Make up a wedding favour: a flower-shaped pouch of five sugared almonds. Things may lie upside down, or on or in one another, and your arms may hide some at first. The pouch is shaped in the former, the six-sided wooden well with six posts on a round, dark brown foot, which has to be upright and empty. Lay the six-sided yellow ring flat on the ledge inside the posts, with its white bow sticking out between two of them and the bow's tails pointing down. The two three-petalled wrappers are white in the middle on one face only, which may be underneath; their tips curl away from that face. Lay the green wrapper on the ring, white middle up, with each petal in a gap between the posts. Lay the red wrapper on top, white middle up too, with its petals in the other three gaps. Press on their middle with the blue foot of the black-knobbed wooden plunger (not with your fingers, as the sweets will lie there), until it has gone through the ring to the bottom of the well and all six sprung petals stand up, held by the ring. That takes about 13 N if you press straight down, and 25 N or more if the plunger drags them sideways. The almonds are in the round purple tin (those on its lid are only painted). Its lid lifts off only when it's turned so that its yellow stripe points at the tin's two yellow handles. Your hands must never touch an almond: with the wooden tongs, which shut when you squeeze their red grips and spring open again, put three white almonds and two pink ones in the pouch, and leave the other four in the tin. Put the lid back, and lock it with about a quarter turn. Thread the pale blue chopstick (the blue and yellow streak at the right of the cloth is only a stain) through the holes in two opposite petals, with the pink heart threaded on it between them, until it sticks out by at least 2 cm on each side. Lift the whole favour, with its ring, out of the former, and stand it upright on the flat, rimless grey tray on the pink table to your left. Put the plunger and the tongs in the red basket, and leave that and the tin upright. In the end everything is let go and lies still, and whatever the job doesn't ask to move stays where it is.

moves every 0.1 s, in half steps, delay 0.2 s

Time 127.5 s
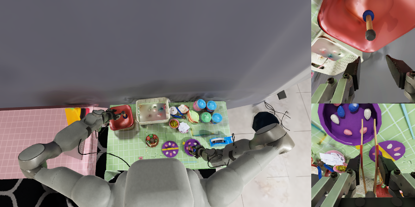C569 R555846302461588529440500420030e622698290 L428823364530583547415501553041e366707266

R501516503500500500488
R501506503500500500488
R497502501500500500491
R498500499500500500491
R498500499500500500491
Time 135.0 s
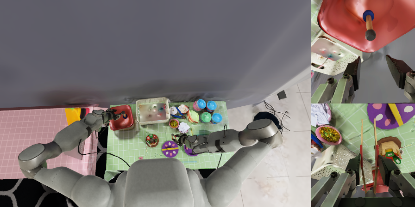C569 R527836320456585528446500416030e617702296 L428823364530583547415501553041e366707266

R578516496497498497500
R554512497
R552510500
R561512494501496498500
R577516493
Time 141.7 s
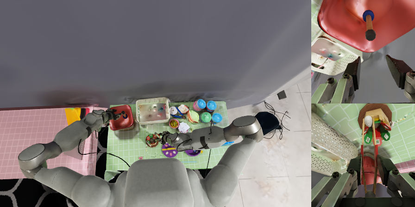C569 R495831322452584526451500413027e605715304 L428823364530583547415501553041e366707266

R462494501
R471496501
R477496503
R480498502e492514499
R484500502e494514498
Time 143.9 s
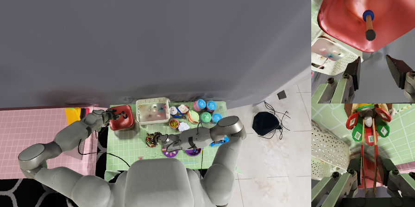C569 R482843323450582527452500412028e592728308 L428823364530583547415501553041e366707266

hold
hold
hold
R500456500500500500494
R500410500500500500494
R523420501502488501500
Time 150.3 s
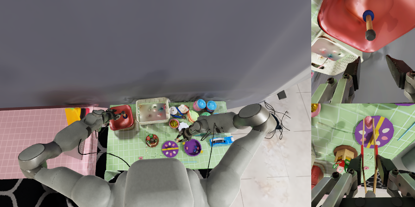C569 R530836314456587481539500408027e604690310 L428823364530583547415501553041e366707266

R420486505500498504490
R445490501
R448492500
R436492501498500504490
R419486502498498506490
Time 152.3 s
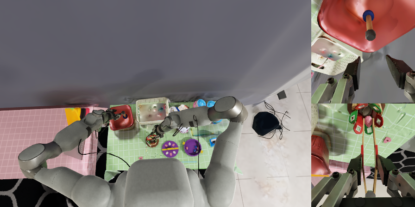C569 R484829317451584479539500408027e582697322 L428823364530583547415501553041e366707266

R487498501
R489498500
R492500499
R496500498
hold
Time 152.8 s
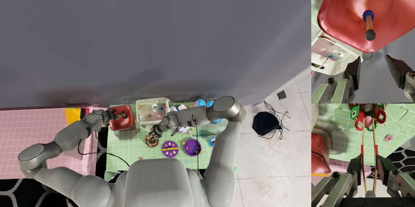C569 R482829318451584479539500408027e580698323 L428823364530583547415501553041e366707266

hold
R496530498498500504490
R494560498497502507490
R502556496496502505490
R504548500
R499548502
R501532498500500500514
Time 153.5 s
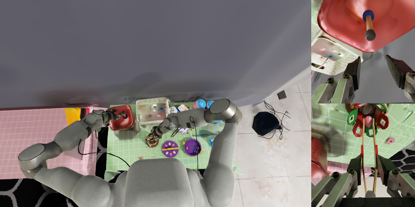C569 R481837317448582478538499408027e579705322 L428823364530583547415501553041e366707266

R503512499500500500505
hold
hold
hold
hold
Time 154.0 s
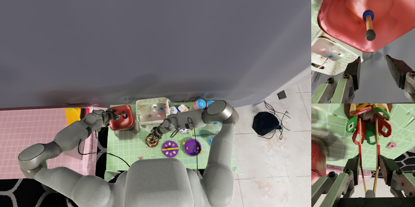C569 R481842317448582477538499408033e577708322 L428823364530583547415501553041e366707266

hold
R504456502500502500495
R506410501500504500495
R520424500500518500500
R534462493499532502500
R549496482496536498500e577508461
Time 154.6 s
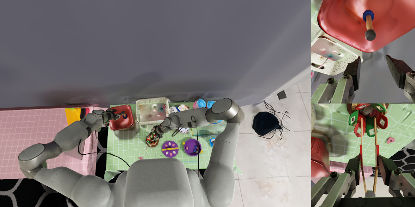C569 R482833319447582480534500406030e582703321 L428823364530583547415501553041e366707266

R549506482496536498500
R544506484496536500500
R546506485496536498500
R546508485498536499500
R545508482498536499500
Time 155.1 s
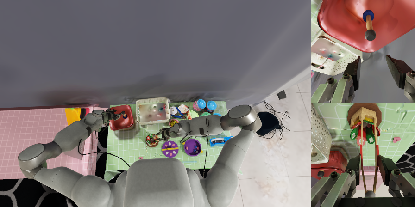C569 R495832318444583498502499400030e599703312 L428823364530583547415501553041e366707266

R546508483496536498500
R545506486496536500500
R547508487496538500500
R545508486498538499500
R543508486498536499500
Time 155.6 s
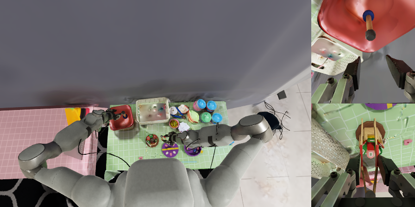C569 R508834318448584516468498405030e611707302 L428823364530583547415501553041e366707266

R543508486496536500500
R546508489498536499500e530520454
R543508490498536499500e528522455
R543510486496538500500
R543508490498538499500
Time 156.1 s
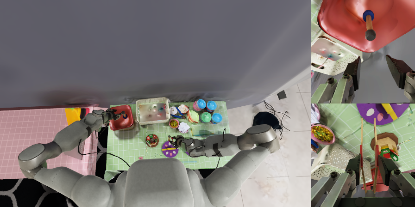C569 R521837317458585532438499422030e618711292 L428823364530583547415501553041e366707266

R546508489498536499500
R544508488497536501500
R547510492498536499500
R545510491498536499500
R545508491498536499500
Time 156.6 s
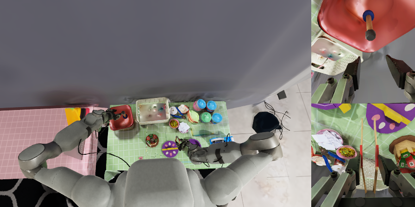C569 R534839316472585543415498448030e622715284 L428823364530583547415501553041e366707266

R548508490498538499500
R543508492498534499500
R534508493498528499500
R528506495498522499500e506512481
R517504496500512500500e505508483
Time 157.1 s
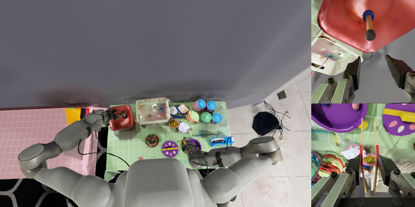C569 R547842314488586549402499478030e623718280 L428823364530583547415501553041e366707266

R516502498500510500500
R516502498500512500500
R517502501500512500500
R513504499498510499500
R513502499499508497500
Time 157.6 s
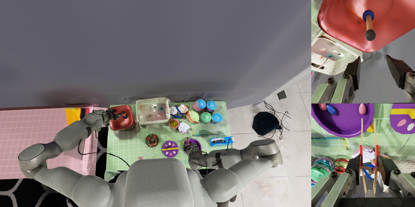C569 R551843313494586550401499490030e624720278 L428823364530583547415501553041e366707266

R511502500501508498500
R507502499500508500500
R507502499499508502500
R504502500
hold
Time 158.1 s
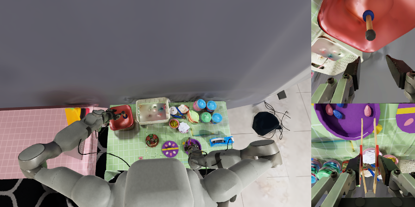C569 R554843313499587550400500498030e623721278 L428823364530583547415501553041e366707266

hold
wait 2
R502524501
R502550501502498501500
R503548499
R504536495
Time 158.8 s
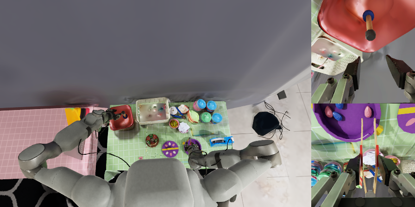C569 R555846313499586550400499499030e623722278 L428823364530583547415501553041e366707266

R499518497498498499487
R499506497498498499488
R498500499500500500491
R498500499500500500491
R499500497500500500491
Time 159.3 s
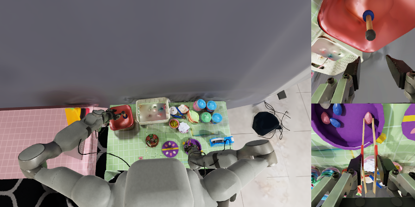C569 R555852313498586550400499498027e621725278 L428823364530583547415501553041e366707266

R494454499
R489410500500498500490
R455422509501494503490e515480491
R430458511503490503490e488516508
R421476512503490503490
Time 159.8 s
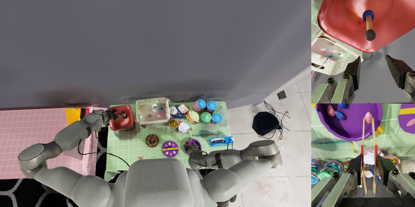C569 R554842313499587550400500497027e623721278 L428823364530583547415501553041e366707266

R450488505501494503490
R449488509502492501490
R439488511503490499490
R421484516503490503490
R451490512503494503490
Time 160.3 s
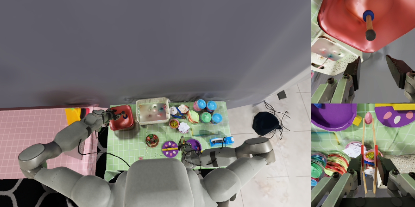C569 R539838315495586551401500490027e619726282 L428823364530583547415501553041e366707266

R453490513504494502490e478522510
R442490514503492499490
R423486513504490502490
R452492510502494501490
R453492513502492501490
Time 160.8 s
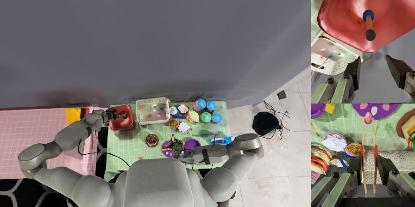C569 R524835318490585552402499482027e611732287 L428823364530583547415501553041e366707266

R443490517504492500490
R426484516504490502490
R451490512502494501490
R454490515504494502490e473518508
R442490514503492499490e463524510
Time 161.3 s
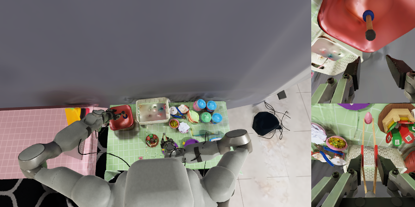C569 R509833320485584553403499475027e601738293 L428823364530583547415501553041e366707266

R432488512502490501490
R452492510502494501490
R463494510502496501490
R463492510502496501490
R465492511502496501490
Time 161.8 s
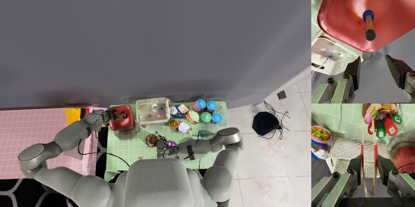C569 R496831322482583553405499469027e593742297 L428823364530583547415501553041e366707266

R472494510502496501490
R479494508
R482494507502498501490
R484496506
R489496506503498499490
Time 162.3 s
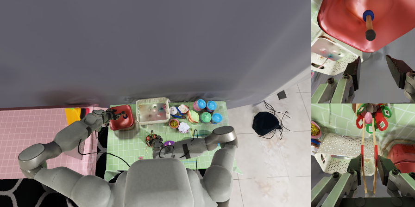C569 R489829323480582553406499466027e588743299 L428823364530583547415501553041e366707266

R489496506
R489496506
R490496504500498500490
R491496505
R491496505
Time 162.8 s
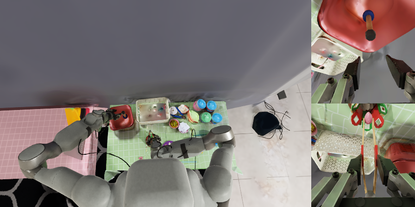C569 R486829324479582553407499464027e585744300 L428823364530583547415501553041e366707266

R494498504
R498498504
hold
R498498504
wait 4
R500530500 L513496486489490495492
R503560499502500501490 L523492471478480491492
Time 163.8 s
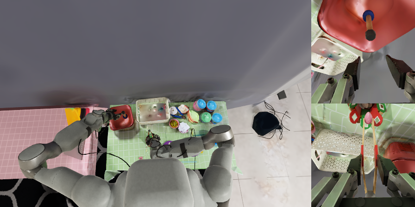C569 R485829325479582553407499464027e584744300 L428823364530583547415501553041e366707266

R508554492 L525488482486486492495
R508544492 L527486483486486492500
R499540497 L532488470477478488500
R502532494501500498514 L542482468475476487500
R502514494501500498506 L538484466475476487500
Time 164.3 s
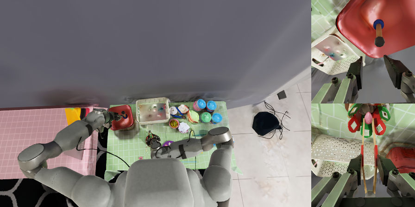C569 R485838325478581554407499464027e583746298 L431822357529588537408515537034e366707266

R498502495 L539484464475476487500
R500502496 L536486466475476487500e505488515
R500502496 L538484466475476487500e503484519
R502502496 L532486466476476490500
L534486467477476488500
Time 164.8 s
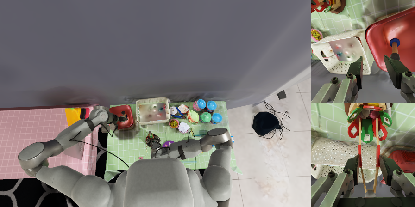C569 R485841325479581554407500464034e582748298 L441819347533592523406532508034e367707268

L536486466475476487500
R498470499502498501494 L531486474479480489500
R498440499504496502494 L526488480482482490500
R493422501504494502500 L523490482483482493500
R487440501513486505500 L528488475480480491500e502490510
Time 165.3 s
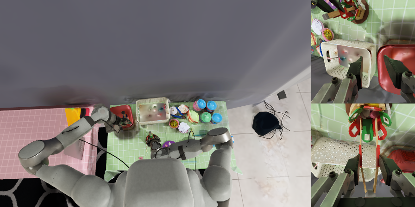C569 R486838324479581555407500463032e583747298 L448816338539591510411540480034e368706270

R480460500524476510500e527492492 L533484468477478488500e501492507
R489486491525472506500e528496486 L530488465474476489500
R488496486524474506500 L531488463474474489500
R488498488524474506500 L531490463474474489500
R491502492524474506500 L532490461473476486500
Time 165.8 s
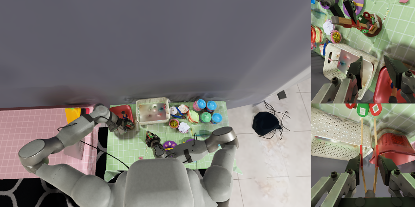C569 R481826325464568563415503448030e589743298 L456812331547588500422541453034e368705271

R491500496524474506500 L532490461473476486500
R492498499524476504500 L526492465474476489500
R500502500514486502500 L516494477485486494500
R500504500511488500500 L515496480489488495500
R495496502514486504500 L518494477485484494500
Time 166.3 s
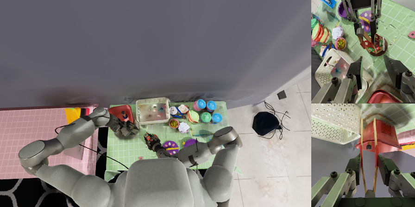C569 R477824322445551566428511432030e591742298 L464809322557582492440536429034e367706270

R497498503514486504500 L516494477485486494500
R501502503511490500500 L513496479489490495500
R497500503514486502500 L507498488494496498500
R491496501517482505500 L504500495
R496500500516484503500
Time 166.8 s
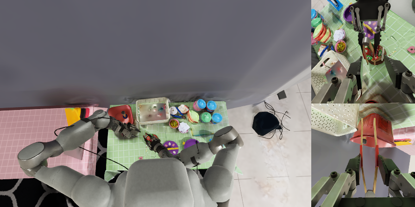C569 R475823322436542564436517425030e592741298 L467807318562578491450530419034e367706268

R497500501516486503500
R495500502516486503500
R493500501514484502500
R493498501512488503500
R498500504506494501500
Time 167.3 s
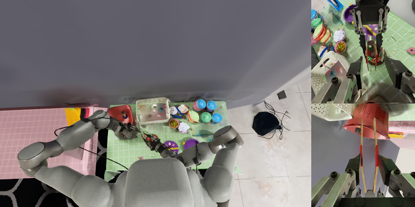C569 R472822321425530559447526420030e591741299 L468807318562578490450530419034e367706268

hold
hold
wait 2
L510514496
L520526493498500499500
L524534490
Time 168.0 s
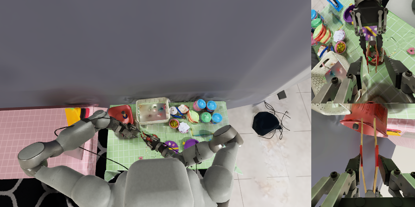C569 R472822321423527557450529418030e591740299 L468808318562578490450530419034e367707268

L519536495499502502500
L520534493
Re489496511 L523534497497500501500
Re489496511 L512522497497500501466
L503508499500500500466
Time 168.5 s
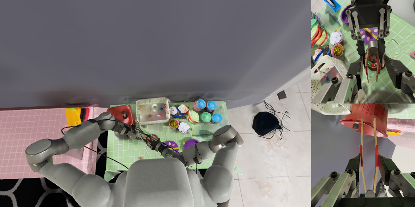C569 R472822321423528557450529418030e591740300 L474816316562578488449529419034e370711273

L497500503502500501478
L497500503502500501483
L499500502500500500483
L499500502500500500483
R500500500500500500516
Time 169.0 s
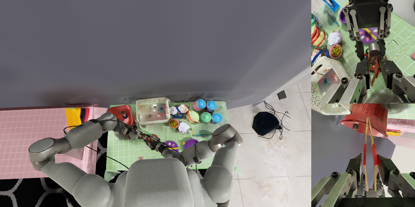C569 R472822321423527557450529418028e590739301 L475818315562578488449528419017e371712274

R500500500500500500516
R500500500500500500511
hold
hold
hold
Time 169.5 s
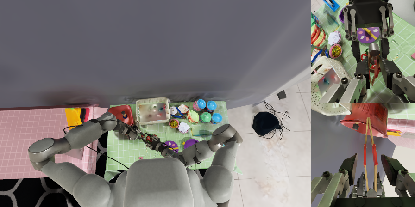C569 R472822321423527557450529418043e590739301 L475818315562578488449528419017e371712274

hold
R519494486
R539488471
R544490469 L475500518503504508490
R533490473 L449500533506510518490
R530488476 L438498548508512521490
R522492483 L460498533505508513490e502498505
